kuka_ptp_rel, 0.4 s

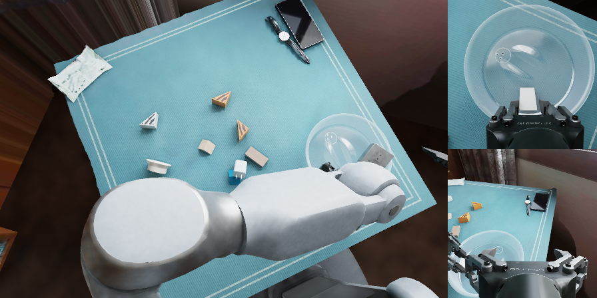R joints -121 74 70 136 21 -33 -38, 299 -325 184, 78 24 -58, 27 -96 -4, 102. L joints -10 -81 88 -101 -118 33 -42, 306 -135 24, 12 -27 -96, -89 -45 1, 37. Camera 328 161 764, 21 -10 -97, -41 -91 1

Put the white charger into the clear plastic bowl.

L: PTP_REL {A1 -1.70, A2 -0.48, A3 0.71, A4 -0.60, A5 -1.49, A6 -0.79, A7 -0.06}
L: GRIP(36.5)
